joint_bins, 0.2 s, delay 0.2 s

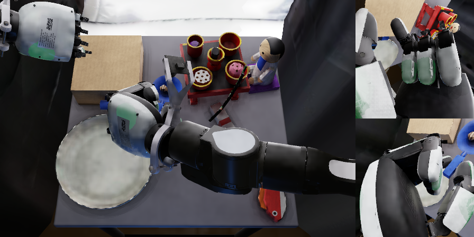R joints -16 -77 47 -71 -19 -58, 428 33 120, 17 -7 -98, -25 -97 2, 12, tips 37 89 71, 38 52 77, 11 74 12, 24 73 -4, 37 72 -19. L joints 10 -72 116 111 -79 14, 561 223 129, -8 0 -100, 0 -100 0, 26, tips 50 -100 60, 49 -49 63, 29 -76 1, 46 -71 -7, 57 -73 -27. Camera 149 0 702, 41 0 -91, 0 -100 0

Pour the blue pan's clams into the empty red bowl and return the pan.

135 121 140 130 115 134 0 128 128 128 128 128 128 128 128 128 128 128 128 128 128 128 128 128 128 128 128 128 85 128 128 128 128 128 128 128 128 128 128 128 128 128 128 128
